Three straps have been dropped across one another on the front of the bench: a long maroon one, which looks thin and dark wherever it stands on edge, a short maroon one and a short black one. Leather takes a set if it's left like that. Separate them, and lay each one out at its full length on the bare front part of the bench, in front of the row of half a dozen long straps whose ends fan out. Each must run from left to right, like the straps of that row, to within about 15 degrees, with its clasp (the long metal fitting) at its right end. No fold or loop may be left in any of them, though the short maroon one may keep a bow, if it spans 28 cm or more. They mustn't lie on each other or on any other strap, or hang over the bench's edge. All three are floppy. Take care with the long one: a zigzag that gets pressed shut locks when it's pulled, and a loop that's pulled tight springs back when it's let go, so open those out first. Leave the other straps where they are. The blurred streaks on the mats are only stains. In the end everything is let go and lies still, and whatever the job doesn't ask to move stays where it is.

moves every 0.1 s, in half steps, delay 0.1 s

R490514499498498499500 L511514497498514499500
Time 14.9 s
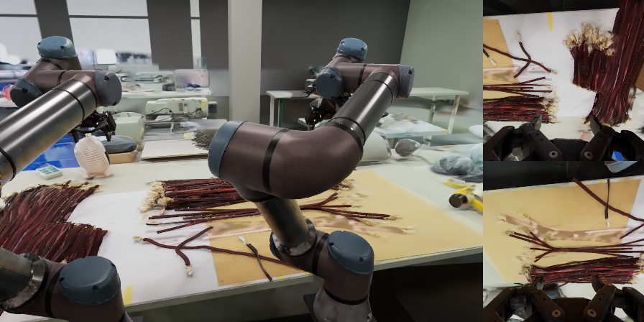C520 R573567516494587548401501486087 L388566487492587549401499485088

R478528498496496499500 L523528494496526499500
R456556495490494499494 L543550490492550500495
R437578494488492498494 L558570486487568500495
R414608493482488497489 L577592481485590502491
R396634492478484496489 L590608479482606503491
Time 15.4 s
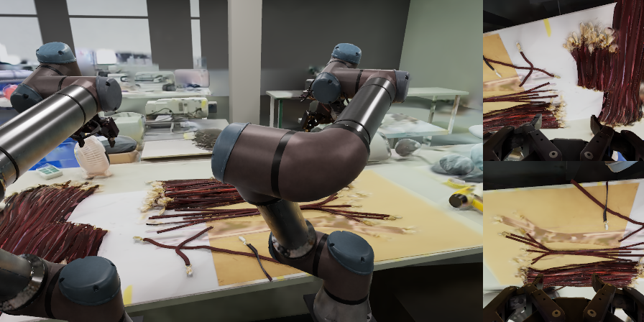C520 R569573515494589545401501484085 L392572486500589547400499503085

R382652490475482495488 L599620477481618507491
R372662489473482494489 L604626474481624507492
R368668488473480494488 L606630473482628511491
R364670487473480494489 L609632472484628512491
R364672487473480492488 L609632472485630514491
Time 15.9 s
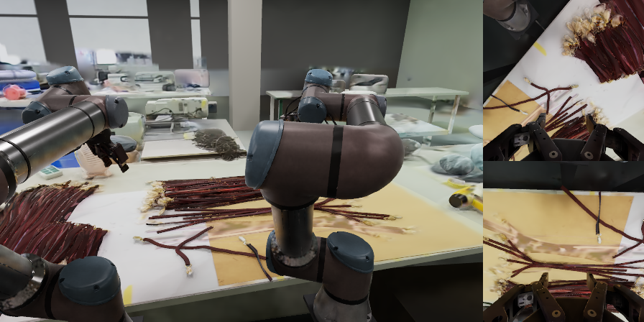C520 R551595514492594533403501475071 L407590483521593530420498560075

R365672485473480492489 L607632471487630517491
R365674485474480490488 L607632471488630519491
R363674484472480490489 L605634471492630521492
R365672485472480490488 L605634471494630521491
R365672485472482490490 L603634470498630522492
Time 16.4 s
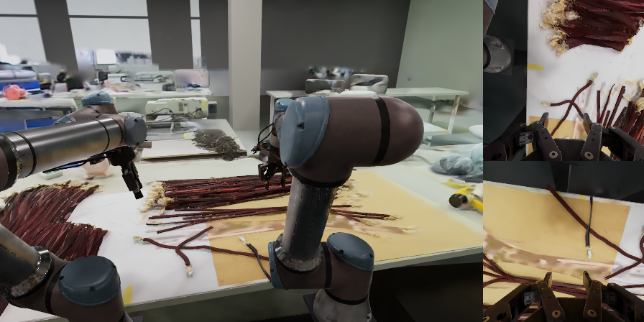C520 R529623512494598517407500464055 L425612478524597505483499598062

R373662485474482490490 L604634473501630523491
R381654486478484489491 L604632473504630522492
R400630487482486490493 L604632473508630521491
R415608491486488492494 L604632474511630520492
R433584493487490494495 L601630476513626519492
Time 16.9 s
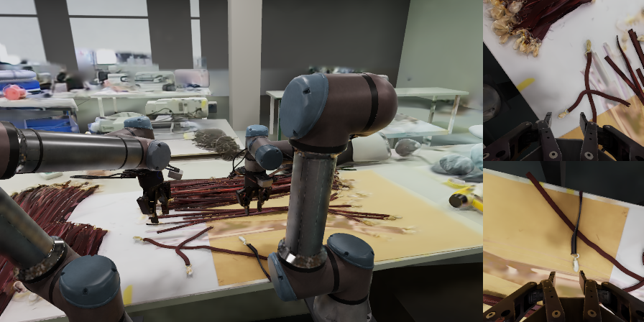C520 R512644510498600505410500457046 L439630475513599495543499590054

R447568495489492495500 L597626477514624517492
R463546497492494498500 L585610479513608512494
R477528499 L572594482512592510494
R487516500 L559576484510574507500
R493508502 L550562488509562505500
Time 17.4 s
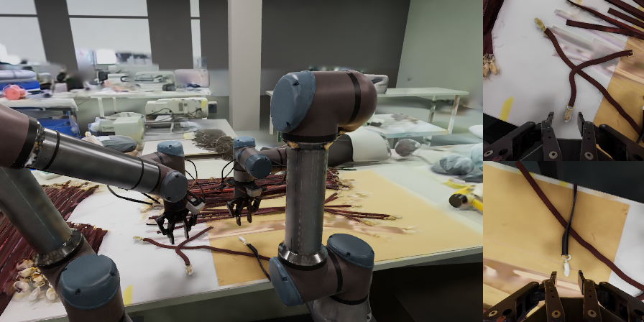C520 R505654510500600500412500453041 L453648471502600497587500550045

R496504501 L534542491507542504500
L522526496506528502500
L513514498504514501500
L506508500502508501500
L504504499
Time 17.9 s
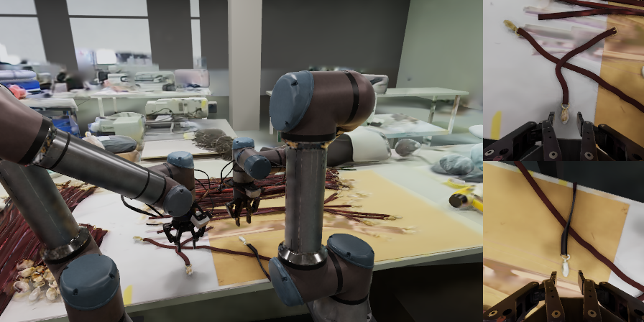C520 R504654510500600500412499453041 L458654470500600500595500530043

hold
hold
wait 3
R502512501 L499514498
R502526501 L499528498
R504558501501498498500 L500558494500502500500
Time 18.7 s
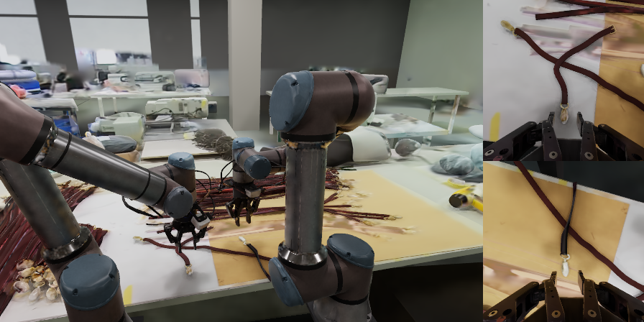C520 R504655510499600500412499453041 L458655470500600500596500529043

R504586499501496498500 L499584489500504500500
R506594500 L500592487
R505596497500494500500 L499592489
R505580497 L498576491
R503564497 L499562496
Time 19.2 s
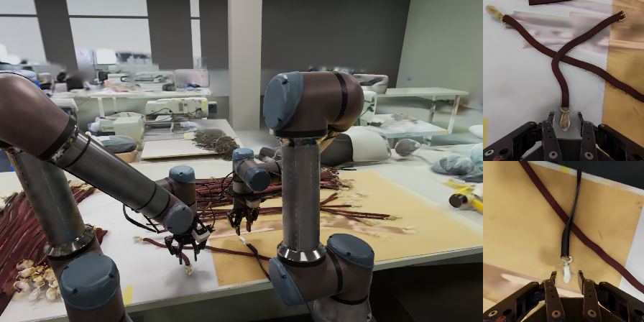C520 R504667510500600500413500451041 L458667469500600500596500527043

R503544497 L499542498
R502528499 L499526498
R502516499 L500514500
R502508499 L500506500
R501504498500500500460 L500502500500502500460
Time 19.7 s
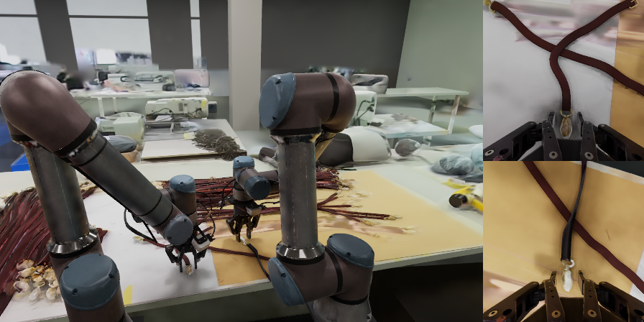C520 R505672510500600500413500450041 L458672468500600500596500527043

R501504498500500500460 L500500500500502500460
R501502498500500500460 L500500500500500500460
hold
R500500500498500499471 L500500500500500500471
R500500500498500499478 L500500500500500500478
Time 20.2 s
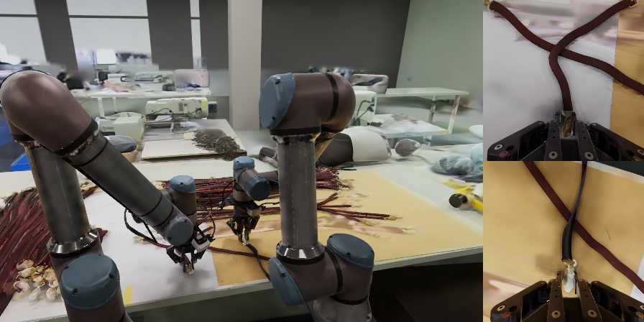C520 R505672510500600500413500450021 L458672468500600500596500527022

R500500500498500499479 L500500500500500500479
R500500500500500500479 L500500500500500500479
hold
hold
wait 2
R501488498 L499486502
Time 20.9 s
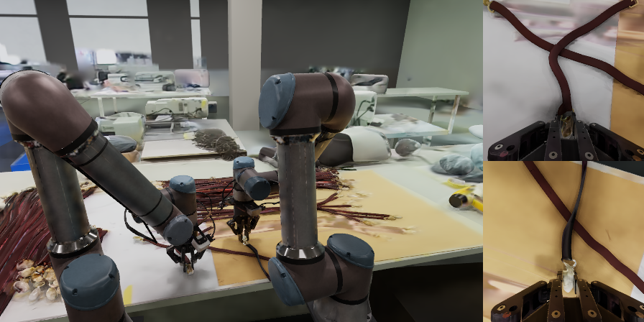C520 R505672510500600500413500450021 L458672468500600500596500527021

R501476498 L501474502
R504446495 L502438507
R504416493 L505404512
R507378490 L504366522
R511350484500502500490 L505336531500496500490
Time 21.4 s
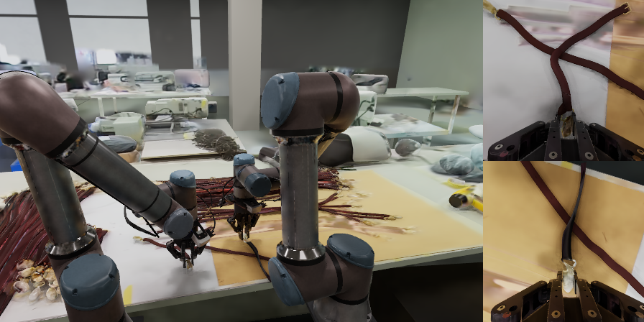C520 R505668509500600499413500450021 L458666469500600500596500527021

R521332473500508500490 L507318546500492500490
R530322463500512500490 L507308561500488500490
R546322451502518501490 L509308576500482500490
R558326440502522501490 L511310591500478500490
R568332433502526501490 L512314600501474498490
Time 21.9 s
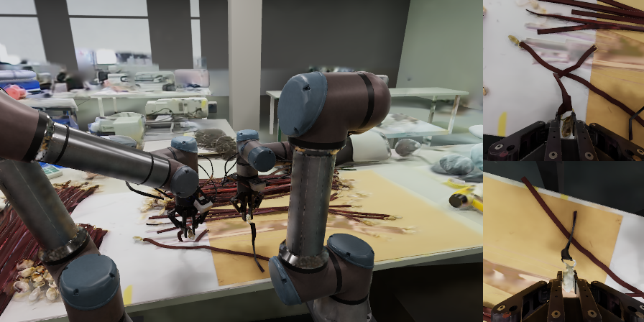C520 R509644505500600499411500454021 L460640477500600500595500531021

R574338428502528501490 L512318606501472498490
R571352431502528501490 L512332602500474500490
R566364434502526501490 L511344595500474500490
R556386444502522501490 L509366582500478500490
R548402452502520501490 L508386571500480500490
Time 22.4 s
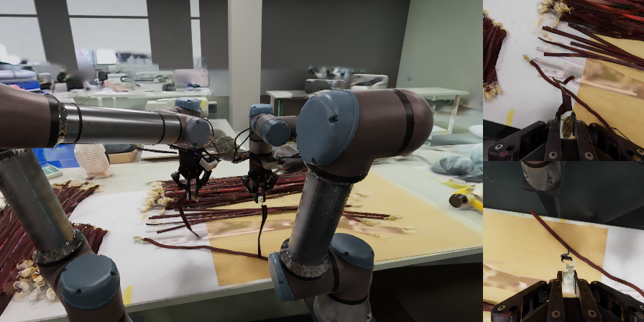C520 R519621495500600499406500466021 L462614492500600500590500544021

R536424463500514500490 L505412554500486500490
R527442473500512500490 L505434541500490500490
R518462482500508500490 L502458528500494500490
R511476491 L501474517
R506484495 L500486508
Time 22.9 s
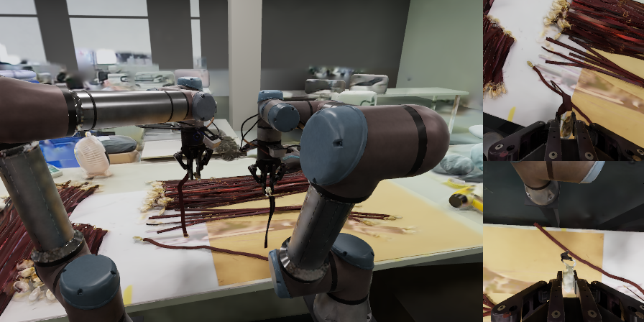C520 R525611489500600499404500474021 L463602500500600500587500550021

R503490497 L499492504
R501492498 L499496502
R500494500
hold
hold
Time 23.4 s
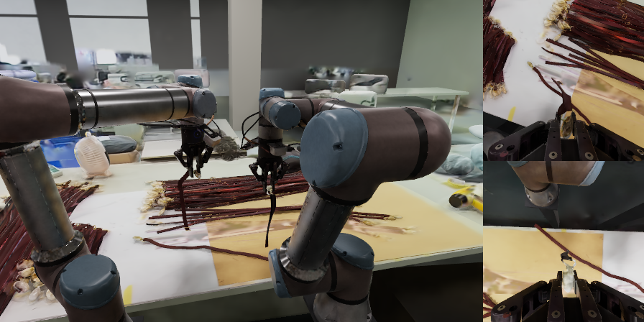C520 R525609489500600499403500475021 L463600500500600500586500550021

hold
hold
hold
hold
hold
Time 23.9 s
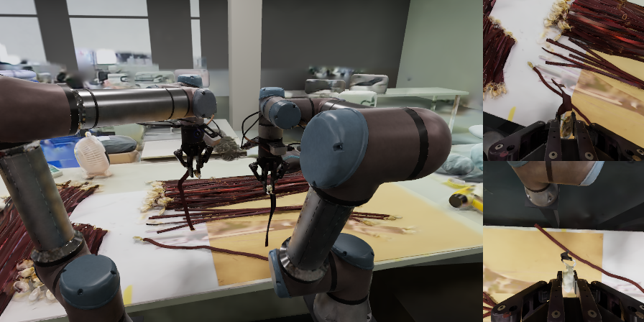C520 R525609489500600499403500475021 L463600500500600500586500550021

hold
hold
R515502498500508500490 L502502507500488500490
R528504498500518500490 L504502514500478500490
R564504494500544500490 L509504532500452500490
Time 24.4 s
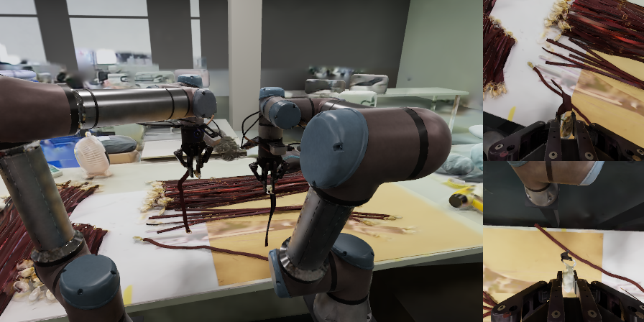C520 R525609489500600500403500475021 L463600500500600500586500552021

R596504493500566500490 L515502546500428500490
R628506490500588500490 L519504562500406500490
R652508489500604500490 L523504571500390500490
R666508489500614500490 L525506578500380500490
R673508487500620500490 L525506583500374500490
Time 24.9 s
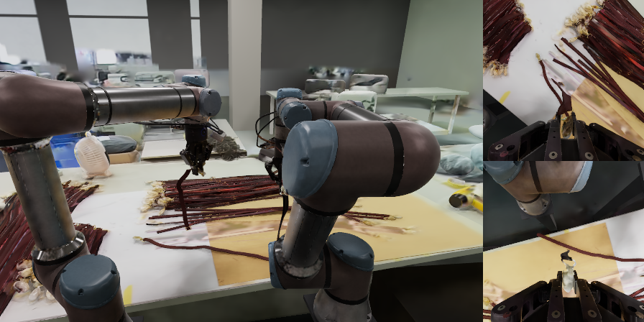C520 R541610489500600500401500511021 L465601507500600500560500580021

R677508486500622500490 L525506583500372500490
R677510486500624500490 L527506585502372501490
R677510486500624500490 L529508584502372501490
R677510486500624500490 L529510584502372501490
R679512487500622500490 L535518579500380500490
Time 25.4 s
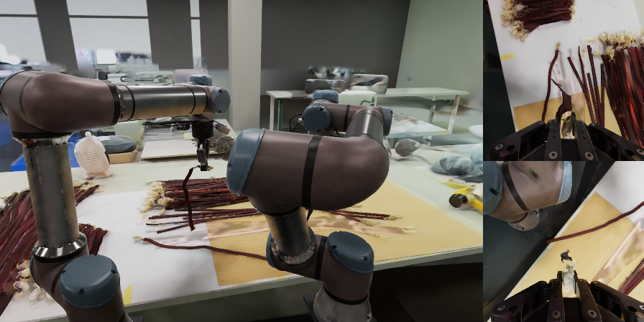C520 R567611487500600500427500568021 L469602520500600500497500600021

R681512487500620500490 L538526576501388498490
R670522490500602500490 L549542558501416498490
R658534495500582500490 L558556544501442498490
R632548499498550501490 L586578534500466500490
R610556503498524501490 L613598527500484500490
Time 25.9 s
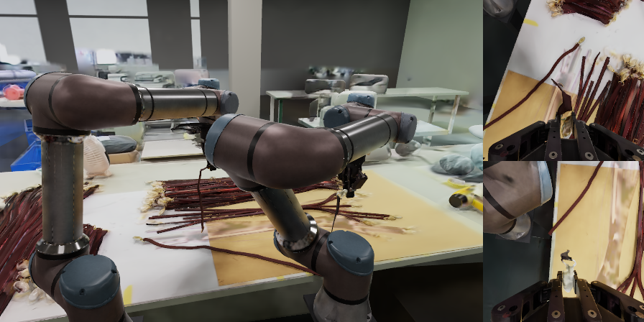C520 R593613486500600501475499597021 L475607530500600500448500586021

R605574510498504501490 L639614525500492500490
R610590516500490500490 L656626523
R627606523500486500490 L674620525
R641618530500484500490 L686612526
R653626533500486500490 L699598526
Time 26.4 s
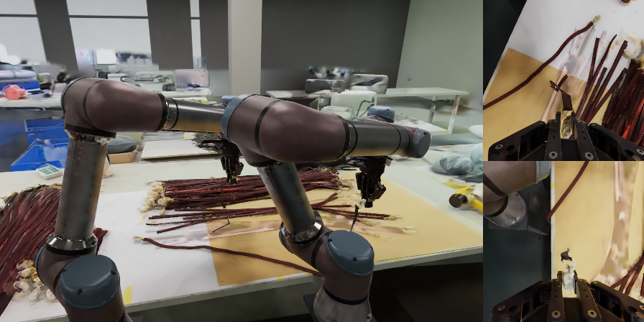C520 R611624488500600500478500598021 L496624534500600500444500583021

R659632535499486502490 L707588528
R663634534499486502490 L707590526
R665634534499488502490 L707594526
R665634534500488500490 L697610525
R666632537500488500490 L687626524
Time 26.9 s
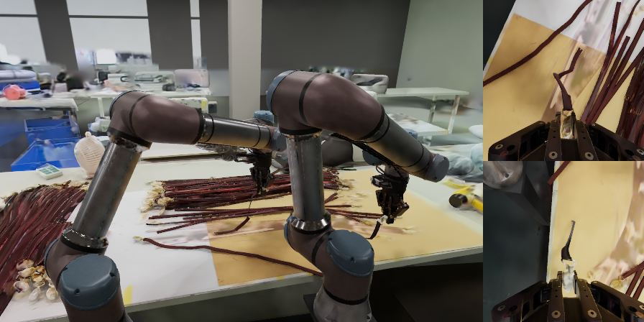C520 R635644494500600500471500596021 L526638538499600500444500583021

R657622534500490500490 L675636523
R647612531500490500490 L665642520
R629594528500494500490 L649630517
R616580524 L635616515
R604566523 L617596514
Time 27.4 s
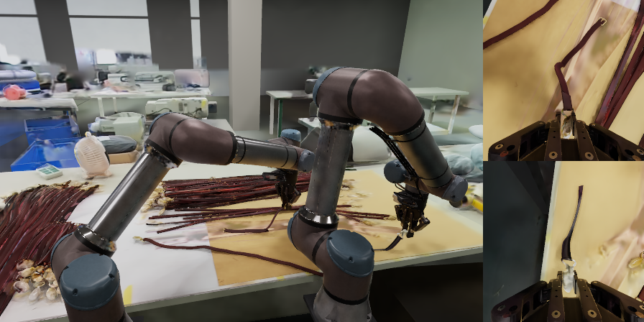C520 R658661499500600501466499594021 L551657542499600500444500583021

R594558520 L605582512
R576546516 L583564510
R561538512 L565548507
R541526508 L543532502
R526516504 L527520502
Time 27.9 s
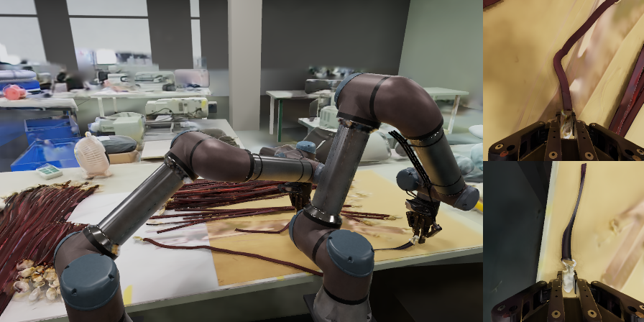C520 R671669502500600501466499594021 L566669544500600500444500583021

R514510502 L515512500
R506506500 L507506498
R502504499 L505504497
L502502499
hold
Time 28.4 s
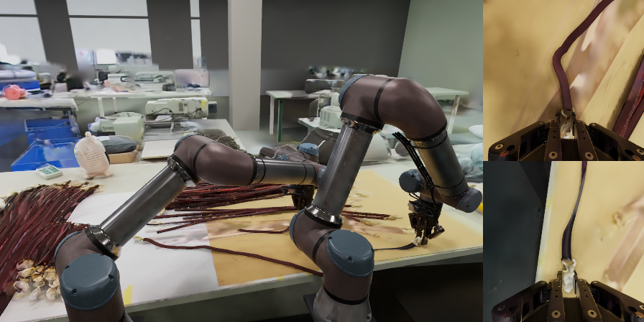C520 R673670503500600501466499594021 L568671544500600500444500583021

hold
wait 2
R500498500500500500521 L500500500500500500522
R500498500500500500521 L500498500500500500522
R500498500500500500521 L500498500500500500522
R500498500500500500521 L500498500500500500522
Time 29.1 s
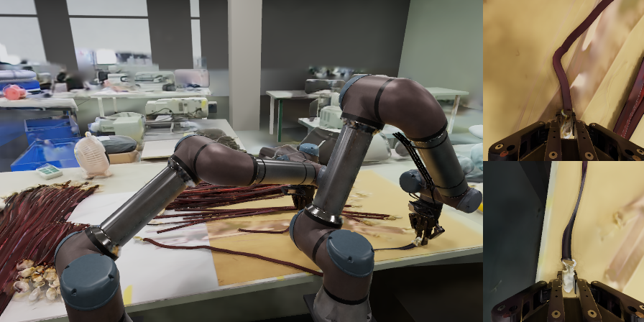C520 R673671503500600500466499594023 L569671544500600500444500583024

R500498500500500500516 L500498500500500500515
hold
R500482500 L500482500
R502468501 L500468500
R489430503500496500500 L490426497
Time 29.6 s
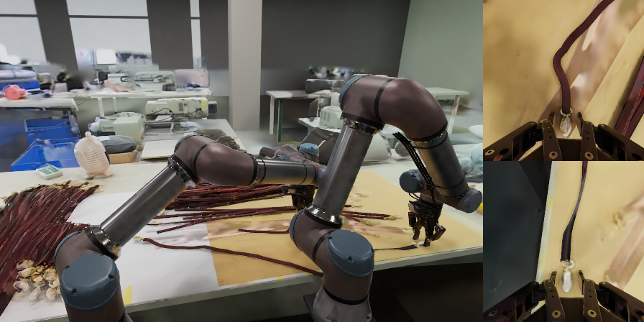C520 R673670502499600500466499594041 L568671544499600500444500583043

R478400504500494500500 L481388494
R422398508500480500500 L435364479
R369406513500468500500 L392354464
R322424516501456498500 L348356449
R289442516500448500500 L320358438
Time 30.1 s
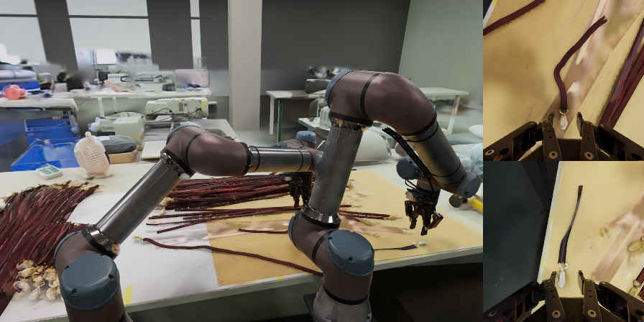C520 R665658503499600500459499591041 L562655542499600500444500583043

R272452518500444500500 L303366433
R263458517500442500500 L293374430503502497500
R259460516500440500500 L286386428504502495500
R258462516500440500500 L280396426507502492500
R256466515500438500500 L274410426507504490505
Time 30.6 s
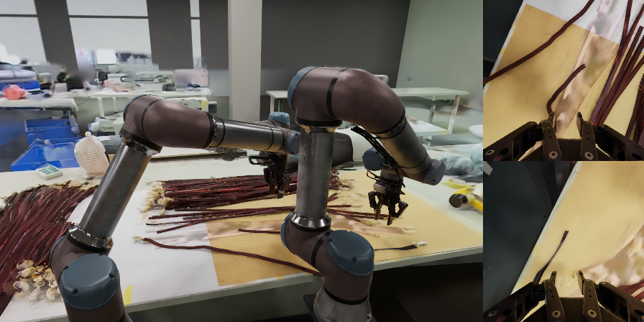C520 R628649507499600500433499574041 L530634531501600501444500583043

R256468513500438500500 L270420425508504488505
R255472511500438500500 L268434425511504484508
R255476509500438500500 L266442424511504483508
R254482506500436500500 L264452424512506481507
R255486504500436500500 L262460423515506479506
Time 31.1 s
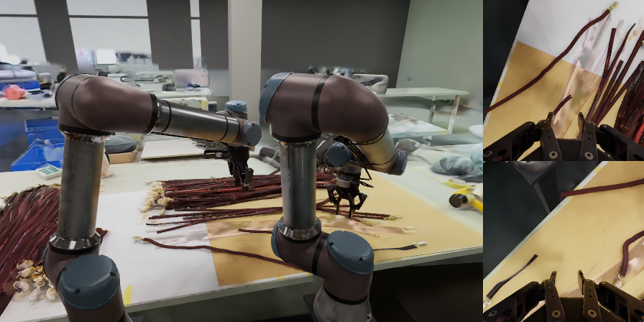C520 R591644510499600500412499548041 L495622520508600505446500584050

R253490502500436500500 L262464423515506479507
R254494500500436500500 L262466423515506477507
R252498497500436500500 L262468423515506477508
R252502497501434498500 L262468423515506477508
R253510495500434500500 L262468423513506477508
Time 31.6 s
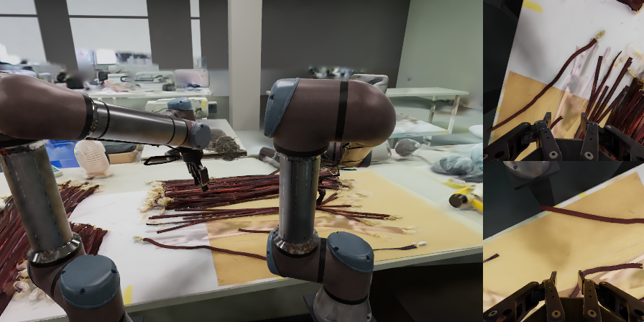C520 R558643510500600500402500520041 L463617510519598511448500586057

R253514495500434500500 L264468424513506477507
R254518494500434500500 L265468422513506477508
R252520491500434500500 L265468422513506477507
R252522491500432500500 L265468420515506477508
R251524489500432500500 L265468420515506477508
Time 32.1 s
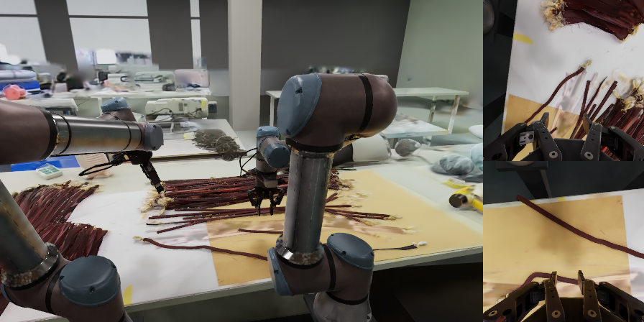C520 R518645510500600500402500482041 L423612498532593517452501587068

R251524489500432500500 L265466420515506477508
R251524489500432500500 L263466419513506477507
R253526489500432500500 L265462422513506477508
R253526489500432500500 L263464421513506477507
R253526489500432500500 L264464424513506477507
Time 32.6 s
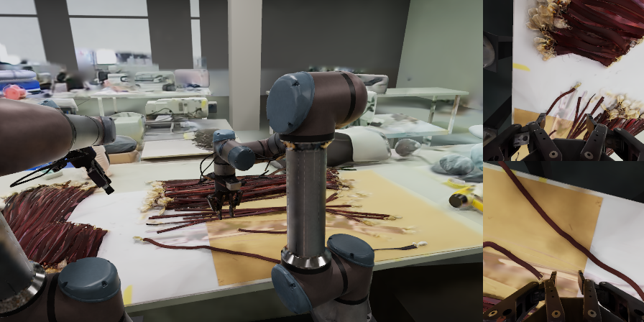C520 R484647509500600500412500452041 L391607488542588521454501589076

R253526489500432500500 L268466425513506477507
R255528488498434499500 L281468429513506479507
R257528488499434498500 L297470431513506479506
R276526488499440498500 L331476444510504482505
R293524488501444498500 L362480453508504486500
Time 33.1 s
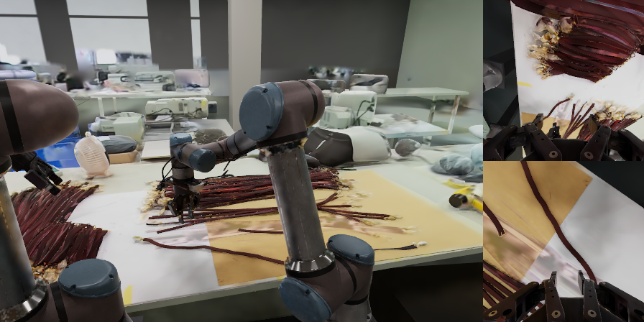C520 R444651508500600500437500422041 L355602476554580525458500591085

R328522490500454500500 L391484461505502489500
R357520491500460500500 L411488469505502491500
R390516492500470500500 L438492477504500495500
R410514494500476500500 L460496486
R439512494500484500500 L478498491
